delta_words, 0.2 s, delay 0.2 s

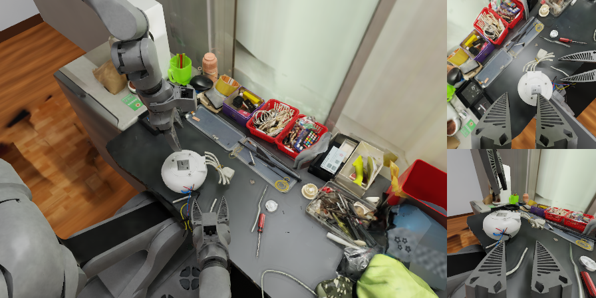R -37 888 398, -8 44 90, 99 -3 10, 77. L -133 766 560, 14 99 8, 1 8 -100, 74. Camera 955, 1 83 56, 100 -1 0

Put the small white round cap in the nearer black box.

R right 50 near 9 tipnear 3 cw 2 tipright 1 close 10 L left 35 up 28 away 30 tipaway 3 tipleft 4 open 1
